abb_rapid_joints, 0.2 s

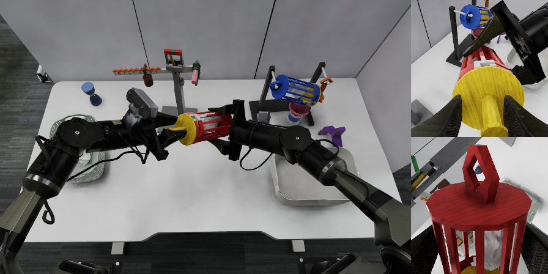R joints 30 88 -60 75 24 42, 342 -11 260, 49 74 -46, -73 6 -68, 71. L joints -16 75 -64 -54 50 70, 301 75 322, 39 -75 -53, -87 -49 6, 37. Camera -1 11 857, 46 0 -89, -1 -100 0
T_ROB_R: MoveAbsJ [29.7,88.2,-59.5,74.8,23.8,41.7], vmax, fine, tool0;
T_ROB_R: g_MoveTo 71.0;
T_ROB_L: MoveAbsJ [-15.5,74.6,-64.1,-54.2,49.8,69.8], vmax, fine, tool0;
T_ROB_L: g_MoveTo 37.1;

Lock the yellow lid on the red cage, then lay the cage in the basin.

T_ROB_R: MoveAbsJ [28.9,88.2,-59.5,75.0,23.0,41.9], vmax, fine, tool0;
T_ROB_R: g_MoveTo 30.6;
T_ROB_L: MoveAbsJ [-12.9,72.9,-64.1,-54.5,52.6,68.7], vmax, fine, tool0;
T_ROB_L: g_MoveTo 38.0;
